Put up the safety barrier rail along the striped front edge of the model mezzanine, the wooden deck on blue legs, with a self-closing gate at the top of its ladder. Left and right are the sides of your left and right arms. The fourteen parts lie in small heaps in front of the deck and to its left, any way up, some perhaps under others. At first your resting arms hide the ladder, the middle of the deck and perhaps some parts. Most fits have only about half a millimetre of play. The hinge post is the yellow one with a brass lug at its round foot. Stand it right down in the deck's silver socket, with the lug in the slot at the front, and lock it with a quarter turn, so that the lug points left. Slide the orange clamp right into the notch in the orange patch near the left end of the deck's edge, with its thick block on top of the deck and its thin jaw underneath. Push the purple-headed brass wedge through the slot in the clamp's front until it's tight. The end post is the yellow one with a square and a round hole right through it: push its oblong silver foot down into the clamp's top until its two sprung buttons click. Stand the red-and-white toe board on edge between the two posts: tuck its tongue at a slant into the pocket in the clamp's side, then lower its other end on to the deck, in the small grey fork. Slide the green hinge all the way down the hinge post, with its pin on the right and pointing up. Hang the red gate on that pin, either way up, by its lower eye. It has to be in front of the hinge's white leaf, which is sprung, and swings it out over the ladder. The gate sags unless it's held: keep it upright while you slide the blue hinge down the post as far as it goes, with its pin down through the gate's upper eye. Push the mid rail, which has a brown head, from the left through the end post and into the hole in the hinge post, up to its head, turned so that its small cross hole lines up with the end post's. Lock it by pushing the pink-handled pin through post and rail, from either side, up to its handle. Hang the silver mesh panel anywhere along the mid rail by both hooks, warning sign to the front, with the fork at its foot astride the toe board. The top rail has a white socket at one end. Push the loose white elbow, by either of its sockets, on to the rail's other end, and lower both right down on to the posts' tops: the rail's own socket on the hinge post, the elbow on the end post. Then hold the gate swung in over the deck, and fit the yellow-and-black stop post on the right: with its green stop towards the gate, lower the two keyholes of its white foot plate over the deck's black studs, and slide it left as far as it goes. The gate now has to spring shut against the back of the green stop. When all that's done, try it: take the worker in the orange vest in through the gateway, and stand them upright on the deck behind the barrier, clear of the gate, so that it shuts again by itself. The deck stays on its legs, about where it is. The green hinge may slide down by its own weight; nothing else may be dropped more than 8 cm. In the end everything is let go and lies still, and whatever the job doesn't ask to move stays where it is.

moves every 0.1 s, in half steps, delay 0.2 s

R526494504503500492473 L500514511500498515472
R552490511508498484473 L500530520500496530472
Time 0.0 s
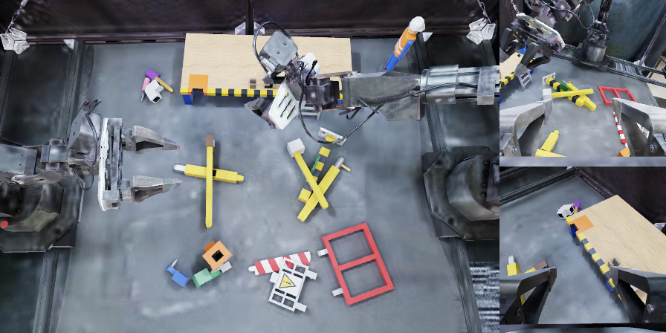C572 R503661341433565537447494415062 L473642297597520510485523596063

R574480511509496481483 L498524527499496533484
R583476507507496480500 L497514525497496529500
R583478507502496480500 L497508525499496524500
R582482494500492478500 L494502522498496522500
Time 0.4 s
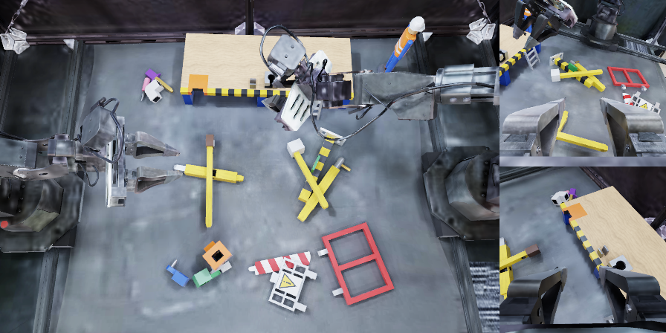C572 R512661341439570538451504413036 L471649299592537511480520596036

R583488485498490479500 L492502523499496524500
R576490479497488482500 L490500524498494522500
R575490477492488482500 L486500523498494522500
R578492474488490481500 L483498522499496524500
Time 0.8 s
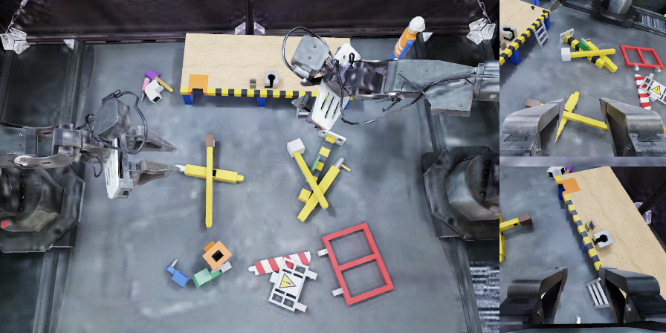C572 R526659339448578535459512410036 L469653303584553512475518595036

R578492470486490482500 L481496523497494523500
R579490471483498481500 L477494523497494523500
R583488476483506479500 L474492522497494523500
R583486481483510479500 L474490522498496522500
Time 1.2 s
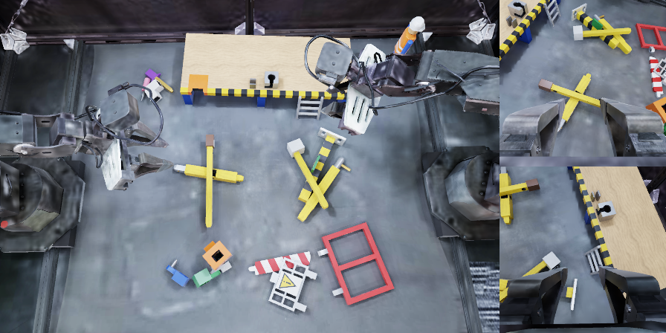C572 R539658334456586526468512406036 L464656306573567513469516594036

R583484481484512478500 L470488521498496522500
R583484481484512476500 L465488521497494523500
R580484480484514478500 L465486521497494523500
R578480479485514480500 L465482519497494523500
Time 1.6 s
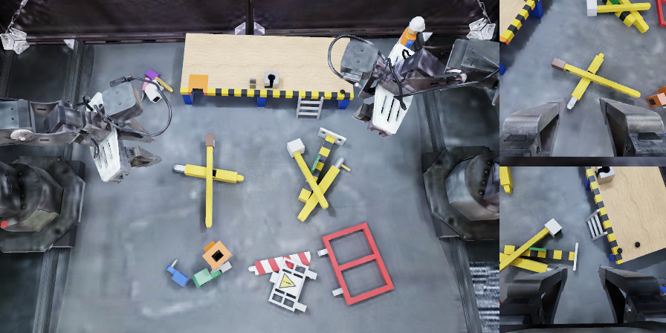C572 R554656330469593519465507407036 L458658309560579513464513592036

R574476476483516481500 L464480517497494523500
R575476473483516481500 L461478516496494521500
R548482484488512488500 L477480512498496512500
R545478483490510487500 L469480513496494517500
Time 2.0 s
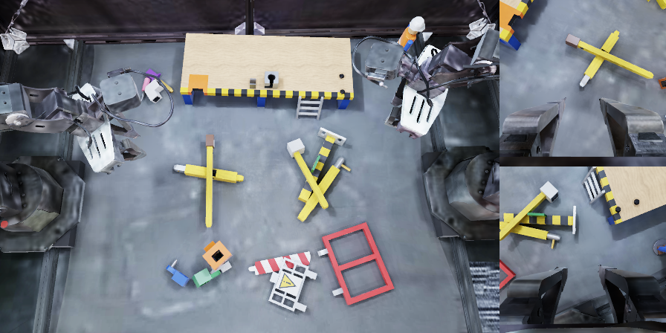C572 R568654325483598512459504409036 L450658311546588512458509590036

R554474478488512486500 L457474511494494522500
R548476480488512488500 L460476512495494519500
R546476481491512489500 L450472510494492522500
R544478480491510489500 L442468507492492527500
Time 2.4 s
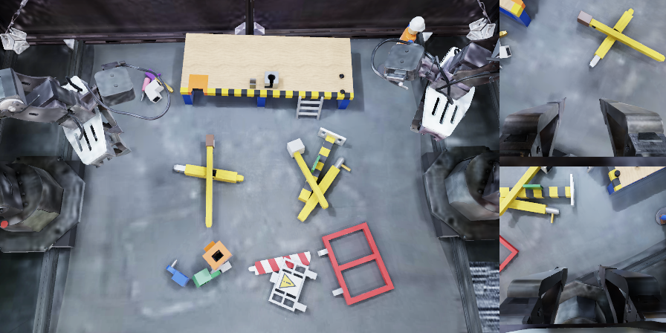C572 R578651321493600505454502411036 L443656312533594510454507589036

R531482487492508492500 L456470508495492519500
R514488496496506495500 L461468505494494518500
R499492503 L464470502494494516500
R495492504 L464468502495494515500
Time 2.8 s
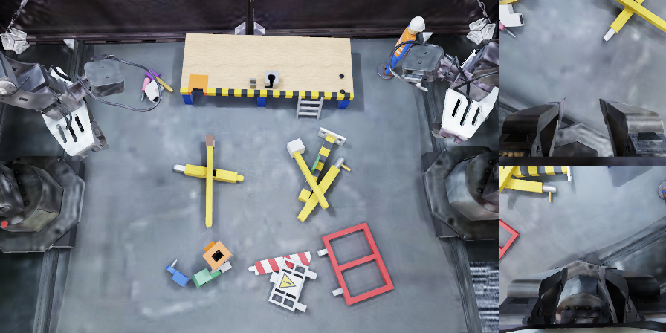C572 R586648317500600501450501413036 L433654313518598506450504586036

R495494504 L471474503496494512500
R495494504 L477476503498496510500
R495496504 L482478503499496507500
L486480502498496505500
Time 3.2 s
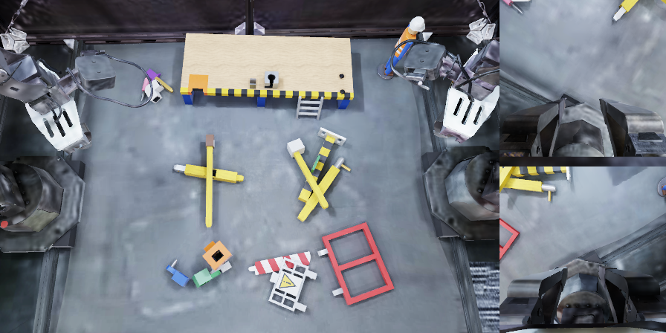C572 R586648317500600501449501414036 L426651312508600502447502585036

L488480503500496504500
L488480503499496503500
L488480503499498503500
L490480502499496503500
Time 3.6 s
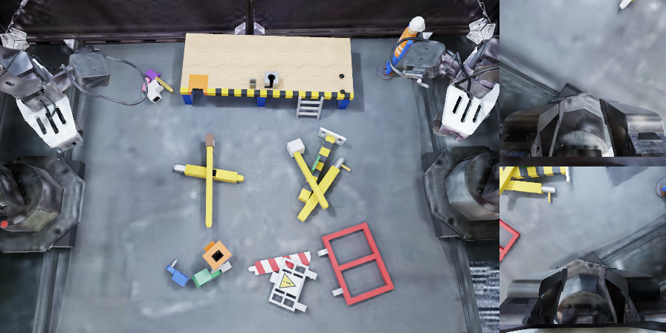C572 R585647318500600500449500414036 L423649312502600500445501583036

L497484503
L502486504
L504488505
L504488505
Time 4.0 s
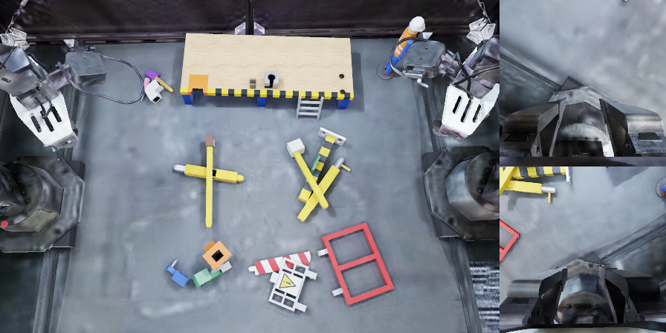C572 R585647318500600500449500414036 L421648312500600499444501583036

L504488505
L504490505
L503492503
L501496502
hold
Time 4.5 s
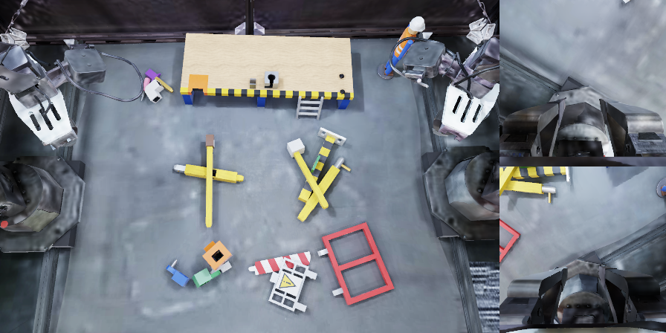C572 R585647318500600500449500414036 L421647312500600499444501583036

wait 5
R479504502501484497500
R457506505500468496500
R436510503501456493500
R430512499501454493500
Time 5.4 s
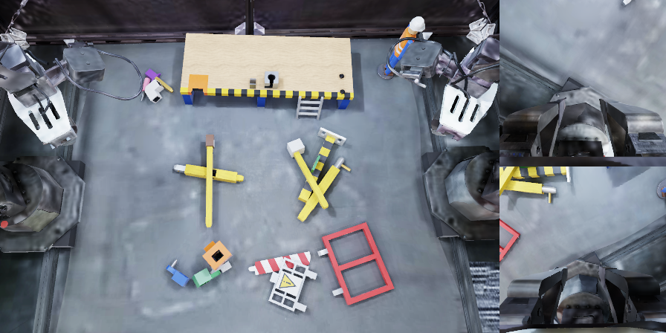C572 R584648318501600500452501412036 L421647312501600500444501583036

R428516493503454492500
R429516491504454494500
R429520486504452494500
R428522482502452495500
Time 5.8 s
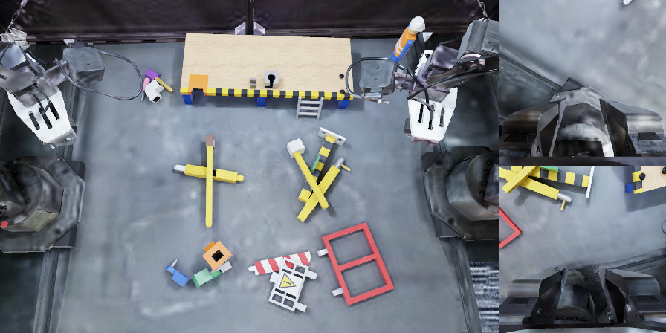C572 R572650318507600501477503403036 L421647312501600500444501583036

R427526476502454495500
R428526473502454495500
R432530466502452495500
R433532463502452495500
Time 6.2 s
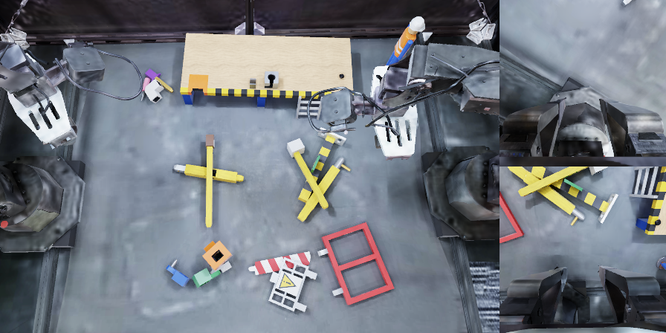C572 R560655315511599505504504400036 L421647312501600500444501583036

R454518474501468497500
R457520470501470497500
R453526465503466497500
R461520469502470499500
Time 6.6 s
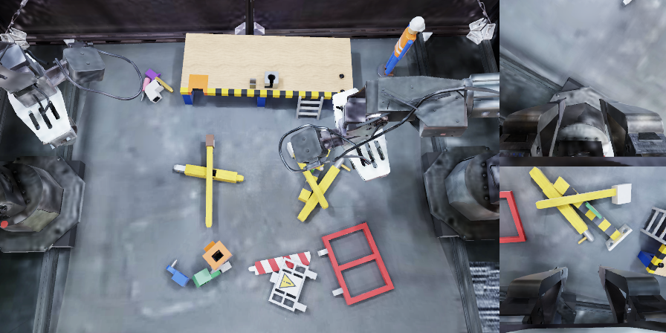C572 R550661310514599508527504404036 L421647312501600500444501583036

R462522462502468499500
R457526459501464497500
R463522463501470497500
R464524456501468497500
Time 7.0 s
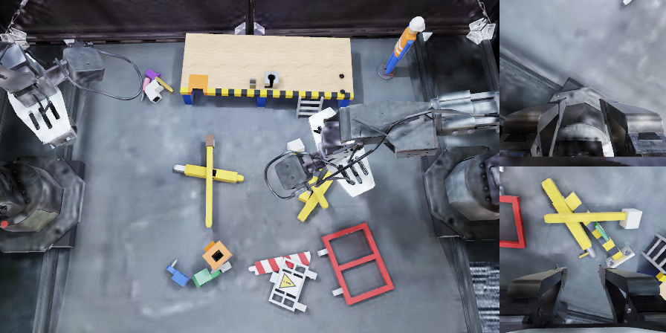C572 R543667304516598511543504410036 L421647312501600500444501583036

R461530453501464497500
R468524459502468499500
R469526452502468499500
R468530450501466497500
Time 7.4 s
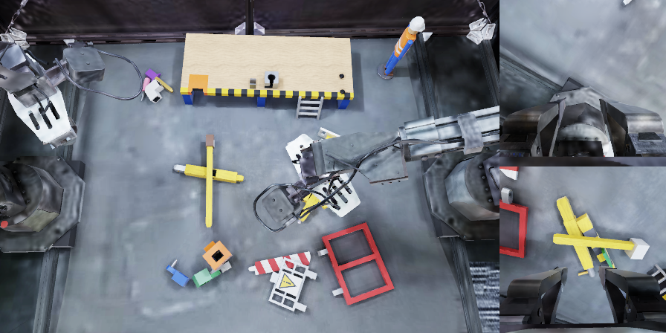C572 R537673297517597515559502419036 L421647312501600500444501583036

R473528455501470497500
R478524457500472500500
R481522465500476500500
R484520466500478500500
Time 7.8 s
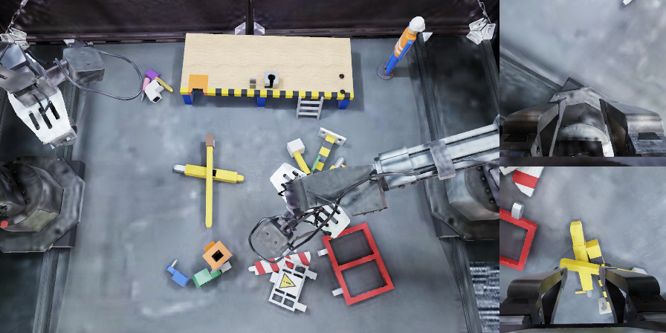C572 R532680290518597519572500430036 L421647312501600500444501583036

R486514471501480502500
R492510482499486503500
R497508493499492503500
R498506496499494503500
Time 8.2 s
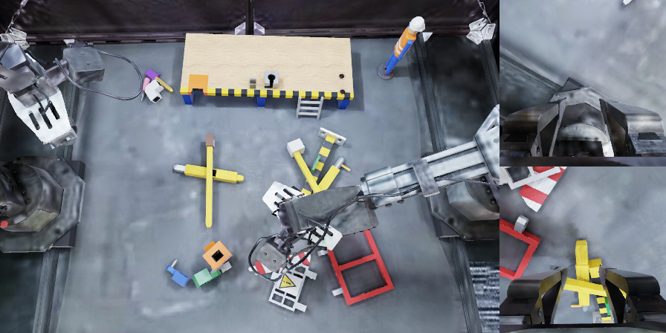C572 R530686286517596521579499438036 L421647312501600500444501583036

R502506499
R506508500
R507508501
R507506501
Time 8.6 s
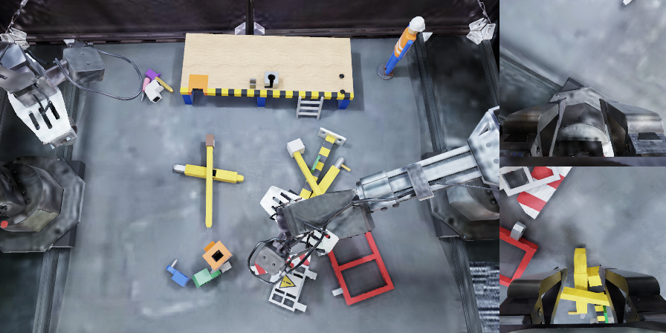C572 R529689285516596521580500440036 L421647312501600500444501583036

R508502499
R508496499
R506492500
R507492501
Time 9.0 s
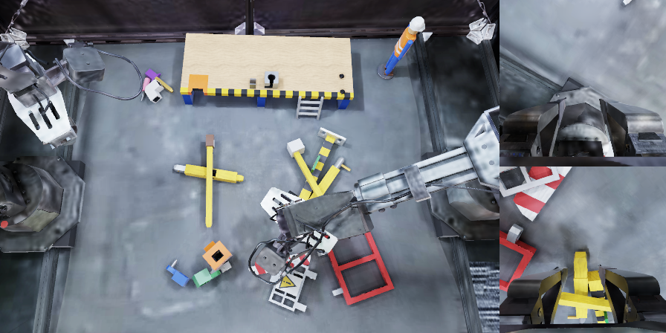C572 R529691285516596521580500440036 L421647312501600500444501583036

R506492500
R504490500
R502490499
R499490498
